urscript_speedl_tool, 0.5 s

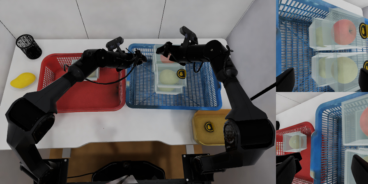R 131 644 434, -57 69 44, 78 63 2, 71. L 14 688 424, 61 70 38, 77 -64 -6, 79. Camera 902, 3 92 39, 100 -3 0

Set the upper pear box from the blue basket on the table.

speedl(in_tool([0.005, 0.091, -0.056, -0.02, 0.02, 0.01]), a=5) # right
rq_move(72) # right
speedl(in_tool([-0.026, 0.096, 0.041, -0.02, -0.03, 0.01]), a=5) # left
rq_move(67) # left
